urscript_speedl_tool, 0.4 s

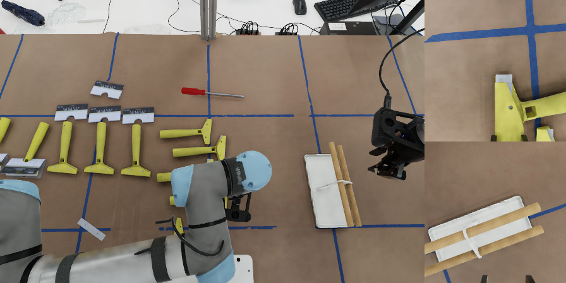R 438 578 174, 0 100 0, 34 0 94, 45. L 52 736 132, -13 99 6, -99 -13 10, 27. Camera 779, 2 93 37, 100 -2 0

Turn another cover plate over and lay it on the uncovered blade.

speedl(in_tool([0.000, 0.000, 0.000, 0.00, 0.00, 0.00]), a=5) # right
rq_move(127) # right
speedl(in_tool([-0.001, -0.001, 0.008, 0.00, 0.00, 0.00]), a=5) # left
rq_move(255) # left
